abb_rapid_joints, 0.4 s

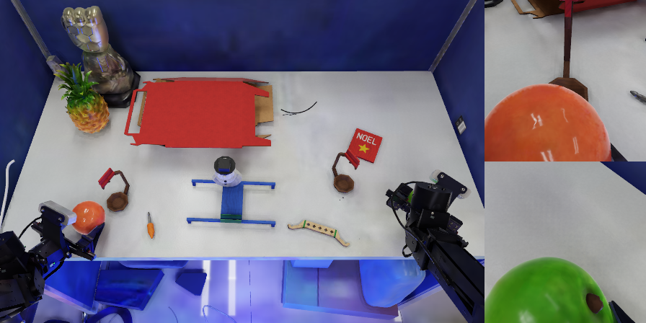R joints -14 78 33 3 18 22, 327 -446 75, 58 -49 -66, -68 -73 -5, 76. L joints 27 95 25 35 52 29, 353 330 52, 79 -48 -38, -51 -86 2, 71. Camera 4 -4 846, 52 -4 -85, -7 -100 0
T_ROB_R: MoveAbsJ [-14.4,78.1,33.2,2.6,18.0,22.5], vmax, fine, tool0;
T_ROB_R: g_MoveTo 76.3;
T_ROB_L: MoveAbsJ [26.7,94.8,25.0,34.9,51.6,29.1], vmax, fine, tool0;
T_ROB_L: g_MoveTo 70.6;

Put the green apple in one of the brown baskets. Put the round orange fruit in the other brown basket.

T_ROB_R: MoveAbsJ [-16.9,75.6,24.9,17.7,3.2,9.9], vmax, fine, tool0;
T_ROB_R: g_MoveTo 36.6;
T_ROB_L: MoveAbsJ [25.8,95.2,24.2,38.1,53.9,28.7], vmax, fine, tool0;
T_ROB_L: g_MoveTo 30.2;
